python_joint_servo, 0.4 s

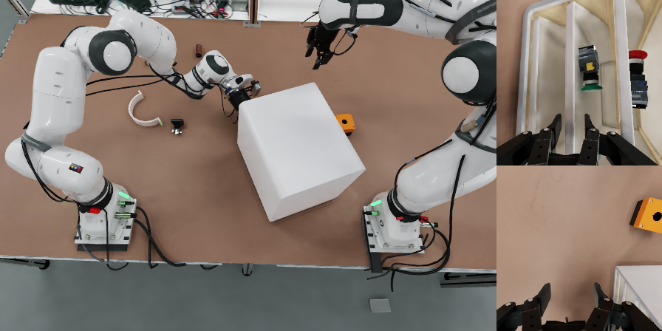R joints 17 9 10 -114 12 125 88, 512 -224 233, -6 17 -98, -93 -38 -1, 63. L joints -18 50 -28 -99 -52 113 50, 282 -39 96, -74 -59 -32, -28 -15 95, 35. Camera -303 7 1066, 41 0 -91, 3 -100 1
right.servo_j([0.292, 0.159, 0.173, -1.994, 0.207, 2.178, 1.542])
right.gripper.move(0.063)
left.servo_j([-0.320, 0.871, -0.487, -1.737, -0.908, 1.966, 0.878])
left.gripper.move(0.035)

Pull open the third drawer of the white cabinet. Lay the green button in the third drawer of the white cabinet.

left.servo_j([-0.315, 0.881, -0.486, -1.728, -0.906, 1.962, 0.879])
left.gripper.move(0.036)
